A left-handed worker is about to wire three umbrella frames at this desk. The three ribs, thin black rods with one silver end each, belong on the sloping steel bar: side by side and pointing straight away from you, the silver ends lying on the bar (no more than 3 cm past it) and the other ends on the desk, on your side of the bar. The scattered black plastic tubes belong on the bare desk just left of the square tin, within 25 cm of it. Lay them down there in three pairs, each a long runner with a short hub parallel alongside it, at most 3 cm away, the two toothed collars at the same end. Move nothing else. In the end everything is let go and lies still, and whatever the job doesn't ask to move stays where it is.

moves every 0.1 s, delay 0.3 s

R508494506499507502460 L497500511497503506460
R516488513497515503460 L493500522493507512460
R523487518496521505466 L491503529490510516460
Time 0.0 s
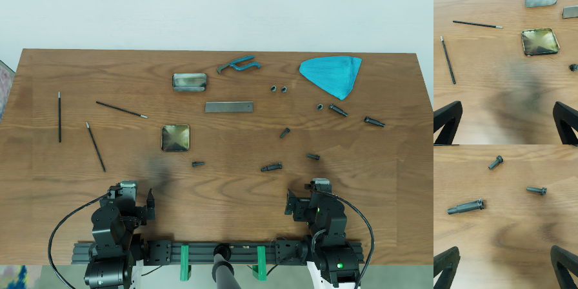C570 R571705284502567575600500498091 L445693283498558581600508498091

R527484521498525506484 L491502529489512518475
R531485523499527506493 L489496530491514519487
R532487524500527507500 L488492532492515520500
R534489525500528507500 L488492533493516520500
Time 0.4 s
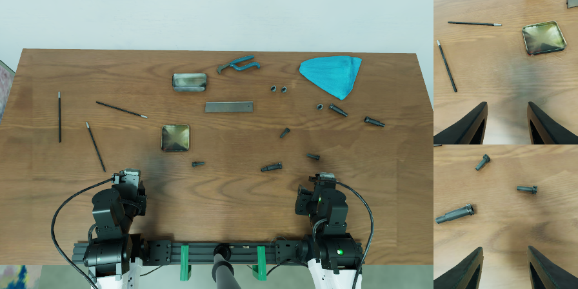C570 R577705289511572569598503482036 L443695291497567574598517488028

R535489525500528506500 L488492533493516519500
R536489527501528506500 L488492533493517518500
R537488528502528505500 L487491534493517518500
R538489529502528505500 L487491535493518517500
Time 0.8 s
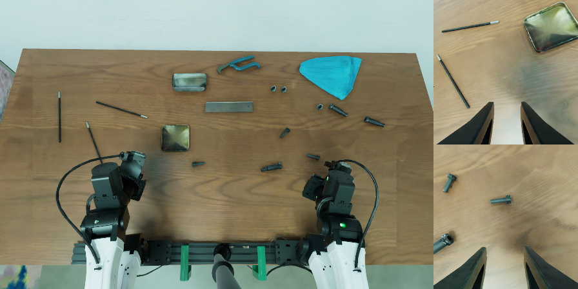C570 R586704296523576560590508456036 L441696301495575566591531471027

R538490530502528504500 L487490536494518517500
R540488532503528503500 L487490536494519516500
R540488531503529503500 L487492536494520515500
R541489531504528502500 L487492535493520515500
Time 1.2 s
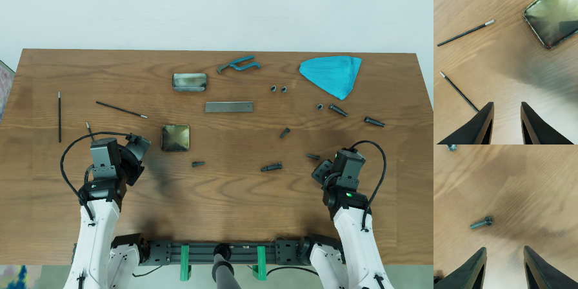C570 R596705304533581549574510434036 L437696311494582556579539452027

R541489531504528501500 L487494534492520514500
R541491529503527501500 L487494534492521513500
R541491528503527501500 L487494534492521513500
R541492527503527500500 L487495534492521512500
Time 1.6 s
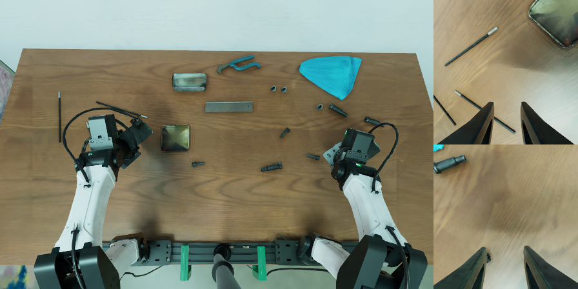C570 R607704314541583539554512417036 L434696323493587549562542434027

R541493527503526499500 L487495534492522511500
R541493528503526499500 L487496534492522510500
R541494527503526498500 L487496534492522510500
R541494528503525497500 L487498534492522509500
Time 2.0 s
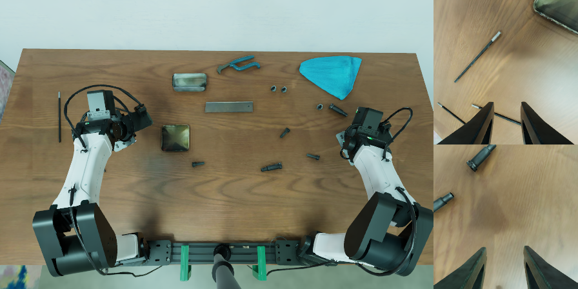C570 R618704324546584527532513406036 L431696333493592539543539418027

R541494527503525496500 L487500534492523509500
R542495526503525496500 L487504534492523508500
R542496526503525495500 L487507533491523507500
R542499526503524495500 L487512532490522506500
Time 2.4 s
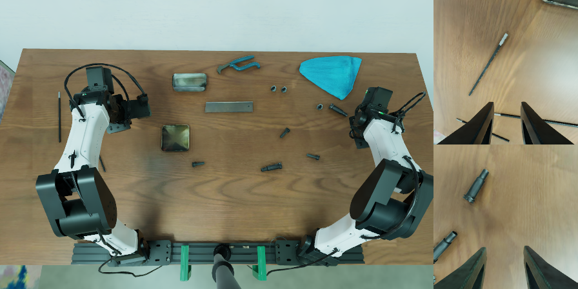C570 R628704332550585517513512402036 L429696342493595531524532408027

R541502526503523494500 L487515531490522505500
R530501516503517495500 L489512521494516503500
R527504513502515494500 L490514518495514502500
R525504512501514495500 L491514515494512501500
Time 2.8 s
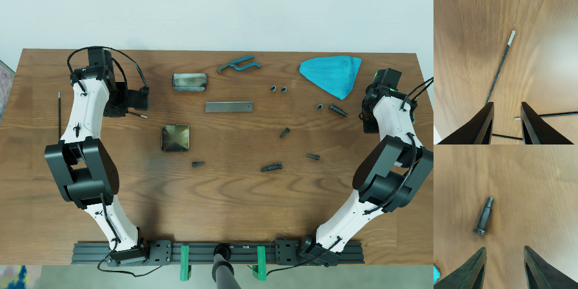C570 R640704342553585504489512401036 L426699354493598519499519402027

R526507514501514495500 L492517517494512501500
R520508508500511496500 L493516510495509501500
R517508505500509495500 L494514507497506500500
R514507504500507496500 L495511505498504500500
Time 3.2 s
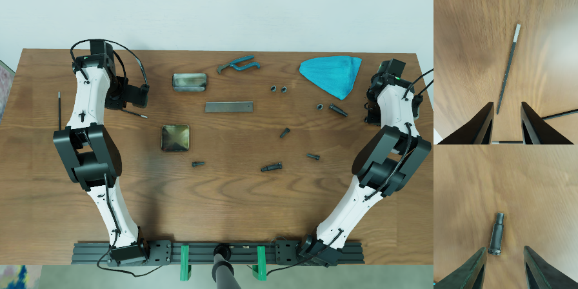C570 R646706347555584498477513404036 L424704359494599513486512402027

R514508503499506496500 L495511504498503500500
R513509501499505496500 L495513503497503499500
R512509501499505496500 L495513503497502499500
R512508501499505497500 L495512503
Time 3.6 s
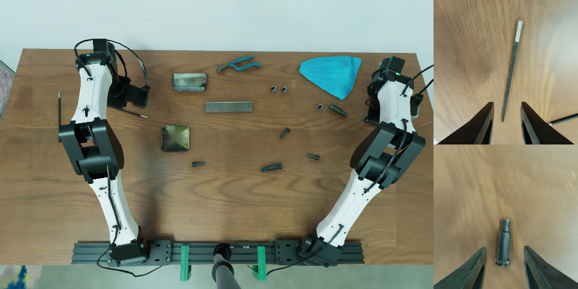C570 R649709350555583495471513405036 L424707361493599511481509402027

R512508501499505497500 L496511502498502499500
R511508500498505497500 L496510502
R510506499498504497500 L496508502
R509503499499503496500 L496506501
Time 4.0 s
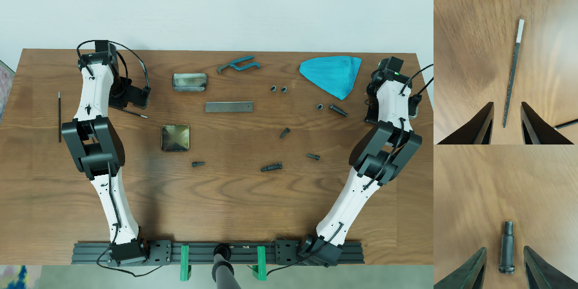C570 R651712351555583493469513406036 L424710362494599509479507402027

R508501498500503496500 L496504501
R507500497499503497500 L496504501
R507501497499502497500 L496504501
R507500498499502497500 L497504500
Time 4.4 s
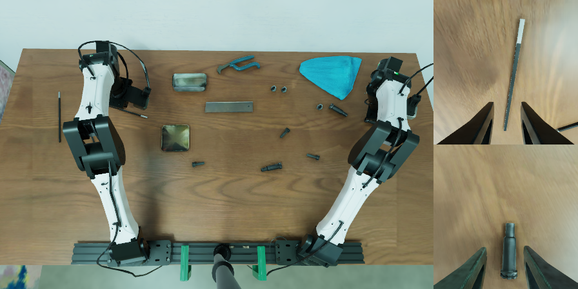C570 R651713351555583492468512406036 L424711362494599508478507403027

R506501498499502497500 L499502500
R504501499
R502502499
hold
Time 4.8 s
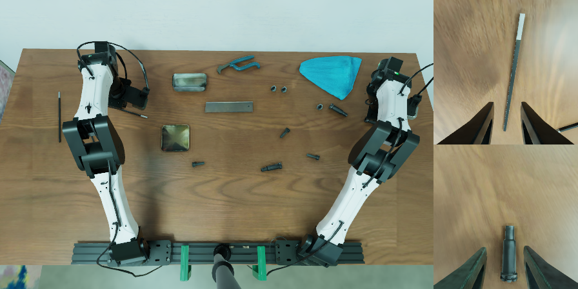C570 R652713350557582491467512406036 L422713362494600508478506403027

hold
hold
L501510499498500499500
L500518498497500499500
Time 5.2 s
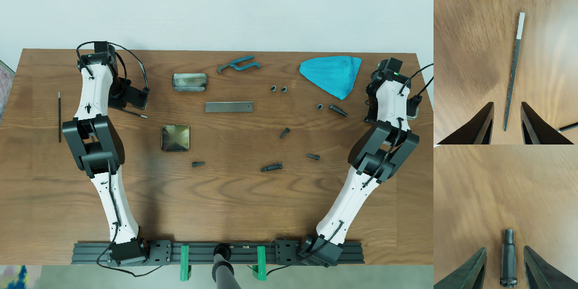C570 R653713350558581490466512407036 L422712362494600508478506403027

L500523497496500499500
L500518496496500500500
L499515497
L499513498498500500500
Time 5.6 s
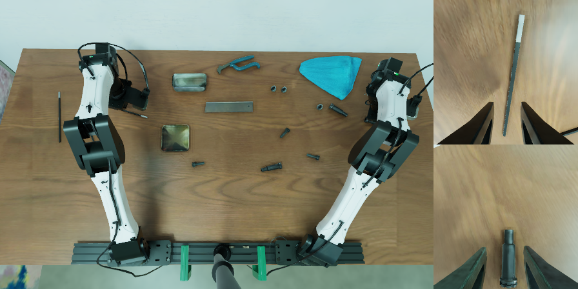C570 R653713350558581490466512407036 L423716362495600505478504403027

L499514498
L499516497
L499514498
L500514496497500500500
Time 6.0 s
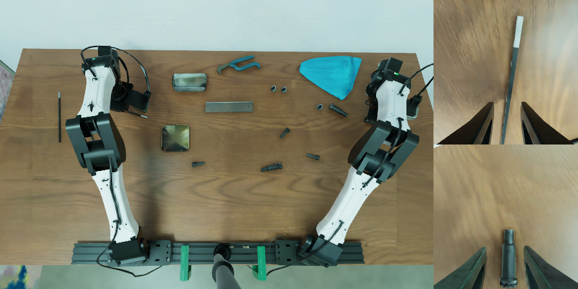C570 R653713350558581490466512407036 L423719361495600503478502403027

L500516494496500500500
L500515495497500500500
L500509496
L499505497
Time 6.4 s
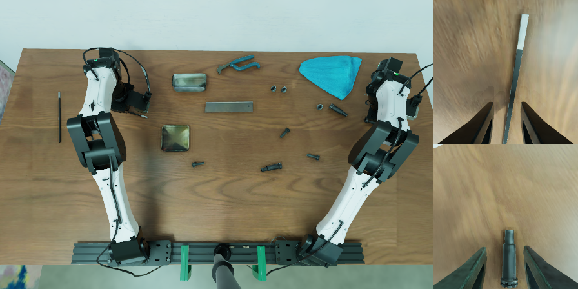C570 R653713350558581490466512407036 L423723362496600502478501403027

L500505496
L500504496
L500505496
L500503497
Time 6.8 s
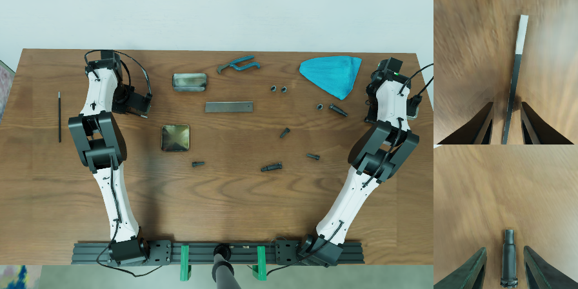C570 R653713350558581490466512407036 L423724362496600502478501403027

L499501498
hold
hold
hold
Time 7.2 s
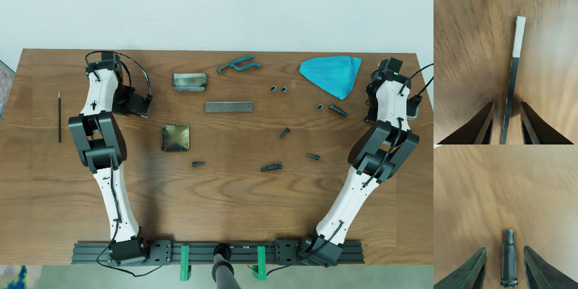C570 R653713350558581490466512407036 L423725361496600501478500403027

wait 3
L499500499499500500473
L499500499499500500473
L499500499499500500493
hold
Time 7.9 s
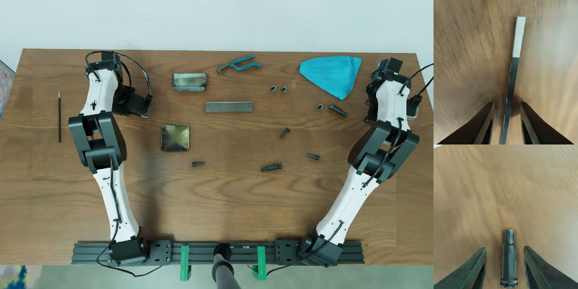C570 R653713350558581490466512407036 L423725361496600502478501403008

hold
hold
L500485502502500501497
L500470502504500501497
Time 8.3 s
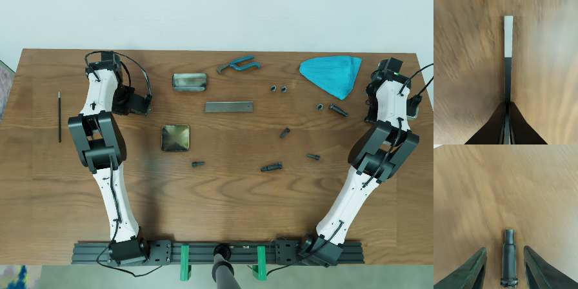C570 R653713350558581490466512407036 L422725361496600501478500403004

L501457504507499501497
L503443507511498501497
L509433510514494501497
L516431508515491500497
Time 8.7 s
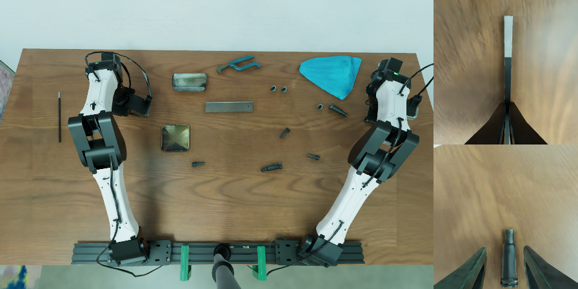C570 R653713350558581490466512407036 L422724359495600498477497403004

L527440505513485499497
L537450502511481497497
L547462500509477494497
L550470498509473493497
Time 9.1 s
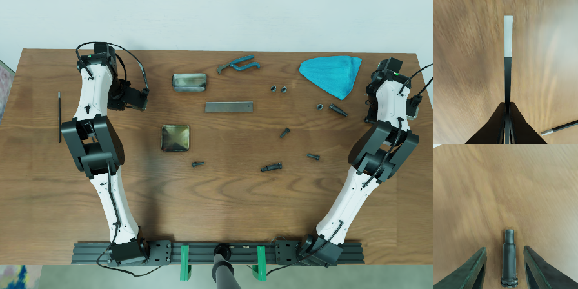C570 R653713350558581490466512407036 L423708360494599509484507402004

L550476497508471492497
L551478498508469491497
L551479500508469490497
L552480499508468489497
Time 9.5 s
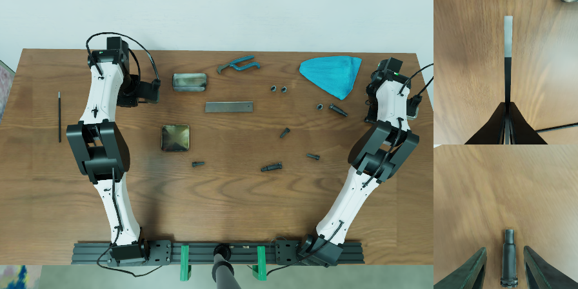C570 R653713350558581490466512407036 L437703359494599510505511401004

L552480499507468489497
L552479498507468489497
L552479498506468489497
L552479498506468488497
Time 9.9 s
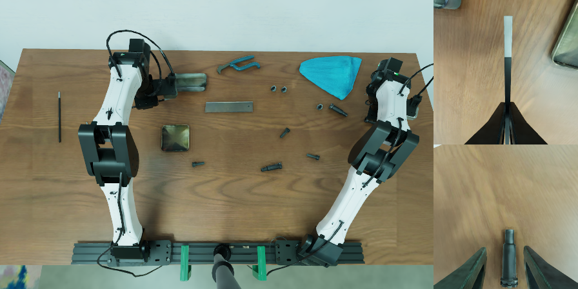C570 R653713350558581490466512407036 L451703358497599512532512406004

L552479498506468488497
L552479498506468488497
L552479498505468488497
L552479498504468488497
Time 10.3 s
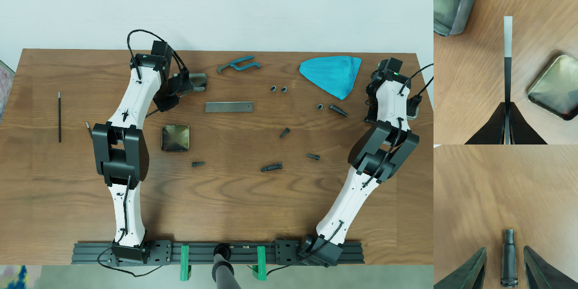C570 R653713350558581490466512407036 L465703357500599513557510419004

L551479500504468488497
L552480501504468487497
L551485500502468488497
L551491499500469488497
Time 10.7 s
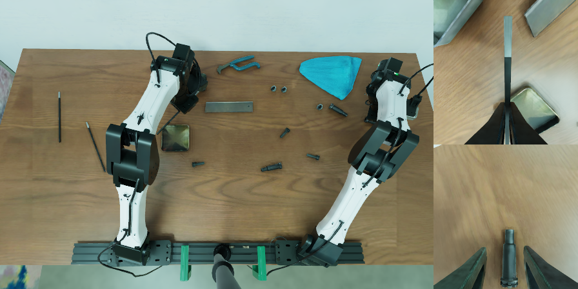C570 R653713350558581490466512407036 L480702355503599514578507438004

L551498499498469488497
L551504498497469489497
L549510497495469490497
L547513497495470491497
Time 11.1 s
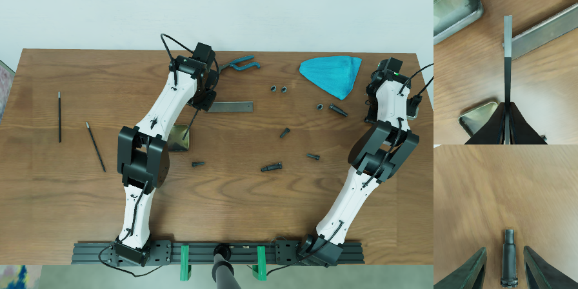C570 R653713350558581490466512407036 L492700354506598517591501458004

L539519497495475493497
L530522498495480495497
L522517499497485496497
L516514501498490497497
